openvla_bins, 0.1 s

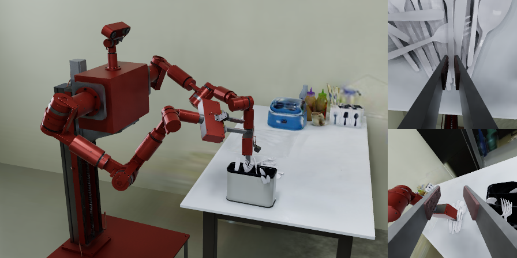R 183 -10 1753, 91 16 39, 10 82 -56, 40. L 236 171 2005, 3 94 34, -17 34 -93, 9. Base. Camera 870, 0 -94 -34

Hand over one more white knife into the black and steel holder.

128 128 128 128 128 128 107 125 123 124 128 129 128 15 128 128 128
